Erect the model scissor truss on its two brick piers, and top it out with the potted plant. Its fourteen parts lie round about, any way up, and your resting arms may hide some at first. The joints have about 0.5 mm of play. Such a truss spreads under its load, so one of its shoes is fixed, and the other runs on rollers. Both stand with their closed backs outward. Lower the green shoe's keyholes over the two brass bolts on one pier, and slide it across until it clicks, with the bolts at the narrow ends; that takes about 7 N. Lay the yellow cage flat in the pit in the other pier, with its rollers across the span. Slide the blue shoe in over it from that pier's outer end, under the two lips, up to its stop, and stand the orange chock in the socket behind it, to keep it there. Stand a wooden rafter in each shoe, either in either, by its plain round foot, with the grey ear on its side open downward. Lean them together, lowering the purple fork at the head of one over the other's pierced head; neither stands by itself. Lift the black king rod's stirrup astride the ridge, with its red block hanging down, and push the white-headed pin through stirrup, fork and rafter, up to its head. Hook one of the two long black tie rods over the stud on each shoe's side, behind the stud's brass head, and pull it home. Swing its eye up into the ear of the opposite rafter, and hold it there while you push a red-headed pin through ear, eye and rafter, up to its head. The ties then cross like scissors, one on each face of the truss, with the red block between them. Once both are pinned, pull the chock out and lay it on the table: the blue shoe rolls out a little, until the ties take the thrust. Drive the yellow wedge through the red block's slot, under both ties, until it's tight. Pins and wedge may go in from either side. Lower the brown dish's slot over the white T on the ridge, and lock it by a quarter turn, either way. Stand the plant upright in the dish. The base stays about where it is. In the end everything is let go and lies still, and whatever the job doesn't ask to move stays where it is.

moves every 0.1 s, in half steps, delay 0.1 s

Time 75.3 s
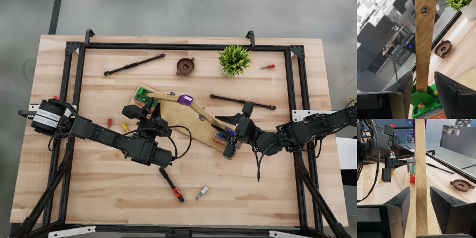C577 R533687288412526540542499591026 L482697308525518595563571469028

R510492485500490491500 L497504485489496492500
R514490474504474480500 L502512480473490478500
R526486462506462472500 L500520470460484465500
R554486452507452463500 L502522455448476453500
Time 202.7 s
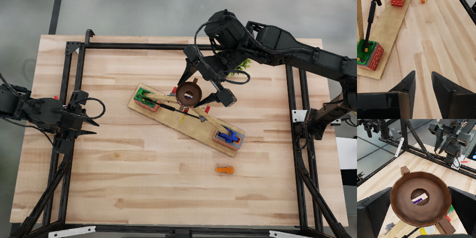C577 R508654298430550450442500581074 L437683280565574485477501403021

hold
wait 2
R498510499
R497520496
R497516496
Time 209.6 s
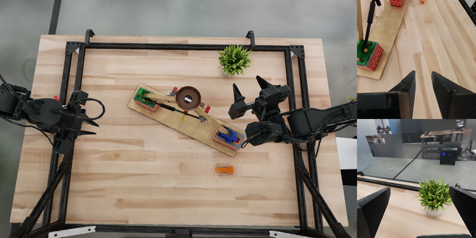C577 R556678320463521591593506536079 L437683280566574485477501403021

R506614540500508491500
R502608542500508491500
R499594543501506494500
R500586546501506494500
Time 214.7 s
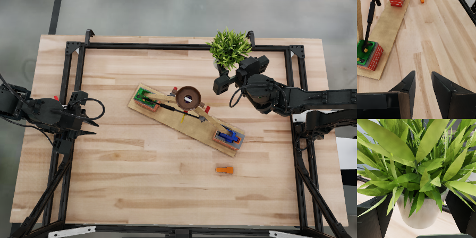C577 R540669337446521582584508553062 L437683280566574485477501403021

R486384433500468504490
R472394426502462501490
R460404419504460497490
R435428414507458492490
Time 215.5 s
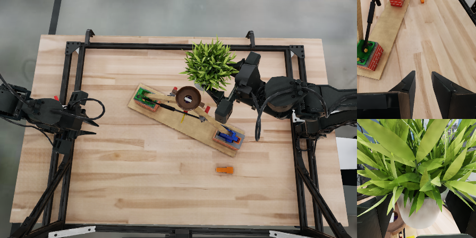C577 R517642306414523545546501589062 L437683280566574485477501403021

R446510457504478497490
R465508472503484499490
R478506481502490501490
R491504491
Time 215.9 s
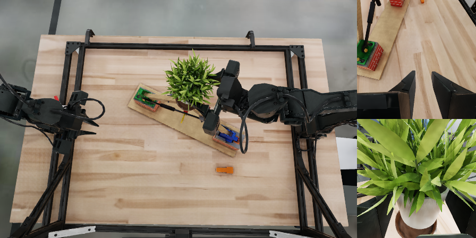C577 R510643300409523535536499593062 L437683280566574485477501403021

R497502496
hold
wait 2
R500512500
R503518499502500501490
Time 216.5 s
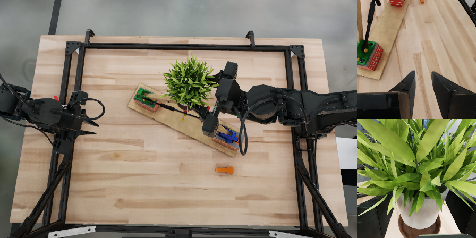C577 R509644299409523534535499594062 L437683280566574485477501403021

R503520499
R500516500
R499512502
R500508500
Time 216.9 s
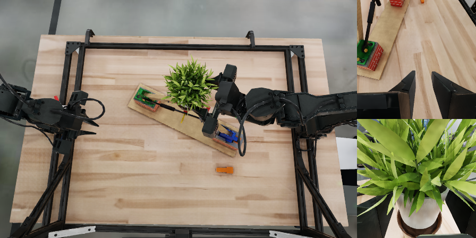C577 R510648299409522534535499594061 L437683280566574485477501403021

R500508500
R500510500
R500510500
R500508500
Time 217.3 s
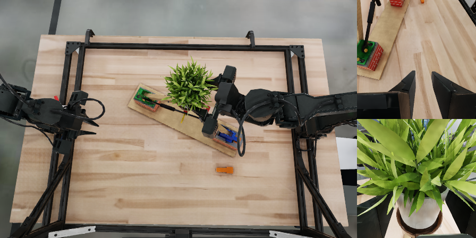C577 R510649299409522534535499594061 L437683280566574485477501403021

R500508500
R500506500
hold
hold
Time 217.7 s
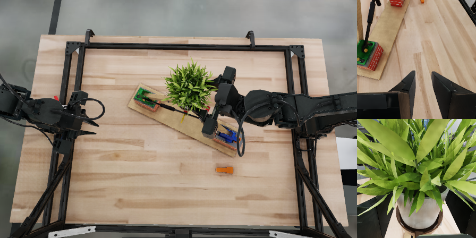C577 R510650299409522534535499594061 L437683280566574485477501403021

hold
R498500499502500501520
R498500499502500501520
R503500499500500500517
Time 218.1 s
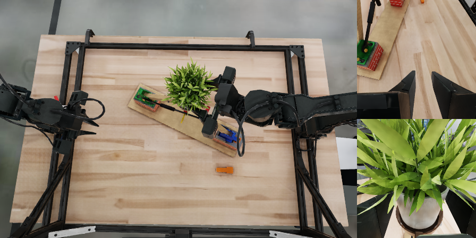C577 R510650299408521534535498594077 L437683280566574485477501403021

R506502497
R521502491
R537504486
R544504483
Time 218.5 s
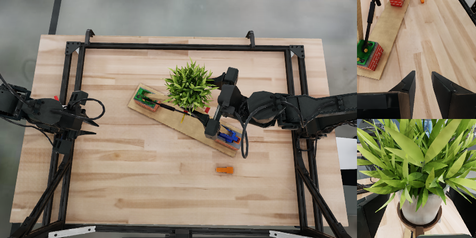C577 R513650298409522534535498594080 L437683280566574485477501403021

R544504483
R543504485
R543502485
R538510484501494494500
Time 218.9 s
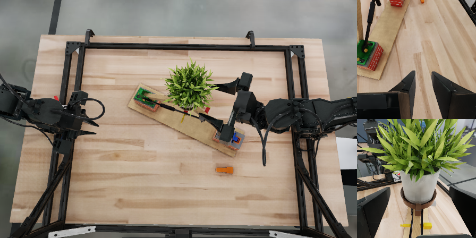C577 R522650294409521534535498594080 L437683280566574485477501403021

R532518488502490488500
R551540482502480476500
R573554474502472467500
R598570467501468460500
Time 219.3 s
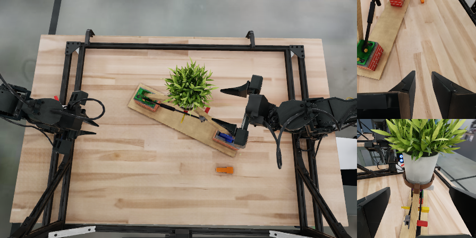C577 R533656291409535523523494597080 L437683280566574485477501403021

R610578466501466457500
R616580467500466459500
R616580467497466460500
R607572472495472463500
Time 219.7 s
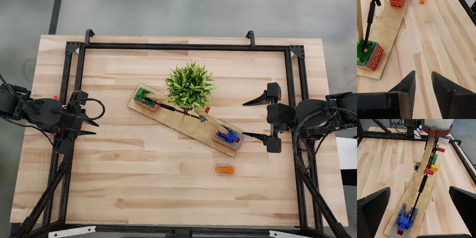C577 R556671284420559502497492600080 L437683280566574485477501403021

R598564476495476468500
R579550481496482475500
R563542484495484479500
R542526491496490486500
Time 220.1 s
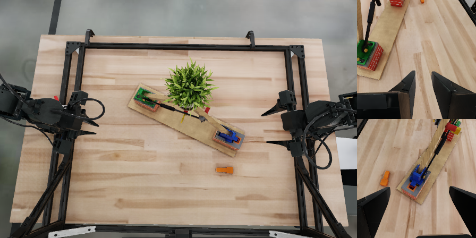C577 R573681281433573490484498599080 L437683280566574485477501403021

R526516494498494492500
R511506497
R503504499
hold
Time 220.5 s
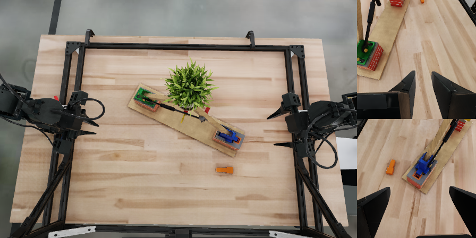C577 R576682280436576488481499598080 L437683280566574485477501403021

hold
hold
hold
hold
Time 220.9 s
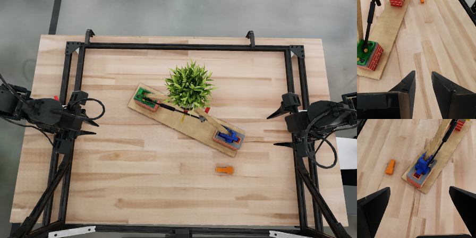C577 R576683280436576488480499598080 L437683280566574485477501403021

hold
hold
hold
hold
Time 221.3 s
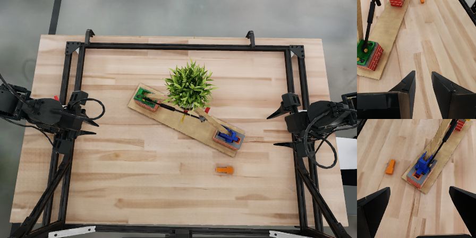C577 R576683280436576488480499598080 L437683280566574485477501403021

hold
hold
hold
hold
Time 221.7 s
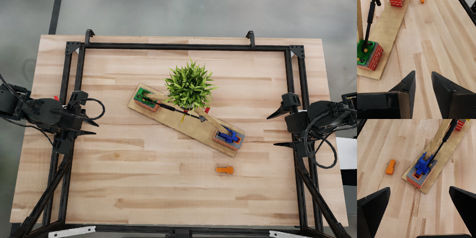C577 R576683280436576488480499598080 L437683280566574485477501403021

done
